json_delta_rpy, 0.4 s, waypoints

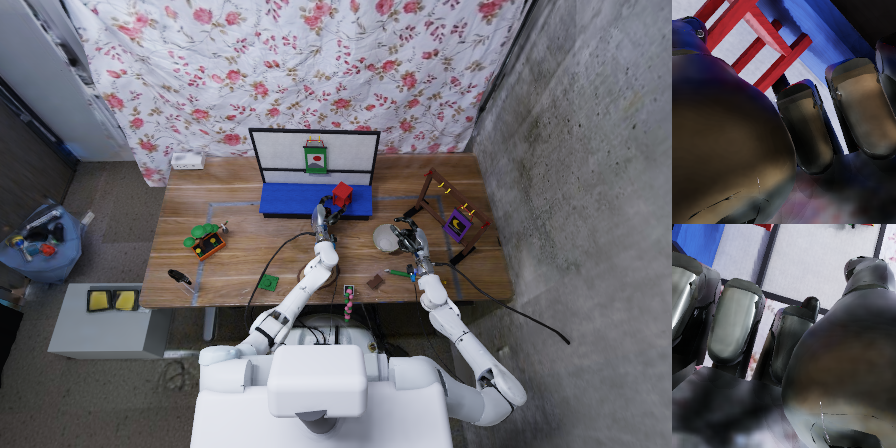R 535 -256 253, 54 80 25, -82 43 39, 32, tips 1 -150 239, 2 -191 240, 9 -149 145, 31 -152 139, 49 -153 126. L 709 -63 112, 65 -72 -24, 67 70 -25, 57, tips -38 139 229, -39 211 227, -17 158 128, 3 162 122, 21 171 111. Camera -80 -21 1379, 48 -2 -88, -2 -100 1

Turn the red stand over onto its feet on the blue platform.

{"right": {"position": {"x": -0.2, "y": 0.4, "z": 0.5}, "rotation": {"roll": 0.2, "pitch": 0.1, "yaw": -0.1}, "grip": 0.36, "thumb": {"thumb_x": 0.0, "thumb_y": -0.1, "thumb_z": 0.0}, "index": {"index_x": 0.2, "index_y": 0.7, "index_z": -0.2}}, "left": {"position": {"x": -0.8, "y": 0.8, "z": -3.0}, "rotation": {"roll": -0.1, "pitch": -0.3, "yaw": 0.1}, "grip": 0.76, "thumb": {"thumb_x": -2.4, "thumb_y": -6.1, "thumb_z": 0.4}, "index": {"index_x": -1.7, "index_y": 4.2, "index_z": 0.0}}}
